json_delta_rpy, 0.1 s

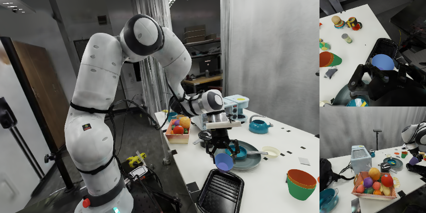R 466 -122 138, -38 -46 -80, -75 66 -3, 77. Camera 52 -434 607, 41 86 -31, 86 -48 -17

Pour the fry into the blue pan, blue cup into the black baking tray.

{"arm": {"position": {"x": -12.0, "y": -5.8, "z": 0.7}, "rotation": {"roll": -2.6, "pitch": 2.5, "yaw": 0.2}, "grip": 0.42}}
